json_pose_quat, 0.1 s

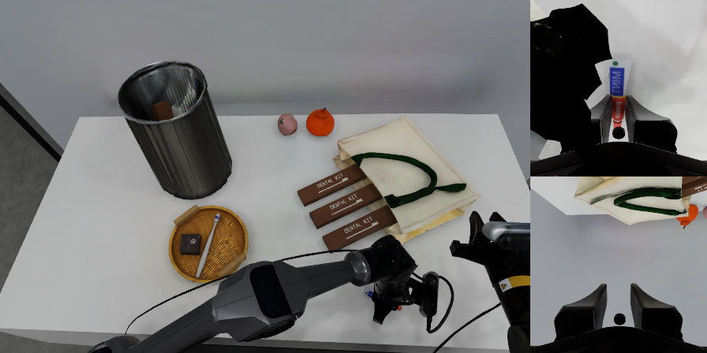R 276 -317 273, 95 -5 -31, 6 100 1, 26. L 193 -195 15, -8 -15 -99, 91 -42 -1, 14. Camera -9 7 851, 54 10 -84, 7 -99 -8
{"right": {"position": [0.276, -0.317, 0.273], "rotation": [0.588, 0.025, 0.808, -0.013], "gripper": 0.026}, "left": {"position": [0.193, -0.195, 0.015], "rotation": [0.041, 0.839, 0.538, -0.072], "gripper": 0.014}}

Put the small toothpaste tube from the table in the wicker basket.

{"right": {"gripper": 0.027}, "left": {"position": [0.193, -0.196, 0.023], "rotation": [0.042, 0.840, 0.536, -0.073], "gripper": 0.009}}
